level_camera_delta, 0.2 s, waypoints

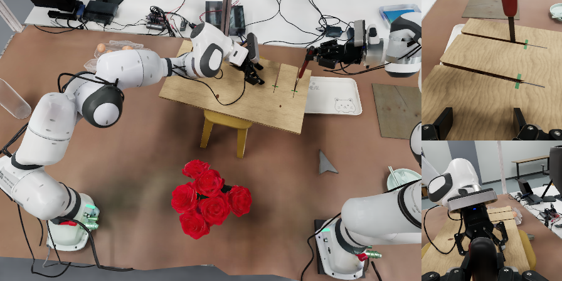R 375 791 741, -93 30 23, 28 13 95, 31. L 225 939 763, 74 67 0, -1 0 -100, 71. Camera 1196, 2 90 44, 100 -2 0

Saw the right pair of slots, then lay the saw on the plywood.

R499492496500499498469 L498514503499500502499
